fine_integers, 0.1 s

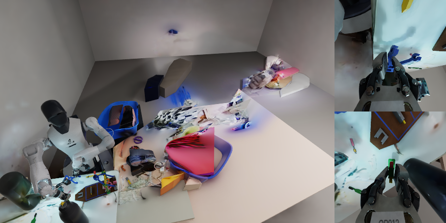R 529 -144 209, 4 37 -93, 83 50 24, 15. L 281 -72 107, -2 -33 -94, 100 -6 0, 10. Camera 1532 217 1658, -66 42 -62, 53 85 0
52862,-14352,20862,-14064,-25918,-5322,1474,28058,-7159,10673,21042,19786,-3572,995

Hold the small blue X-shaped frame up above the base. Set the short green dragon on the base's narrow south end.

51878,-12673,20465,-16321,-24360,-5224,0,28064,-7162,10660,21037,19788,-3579,0
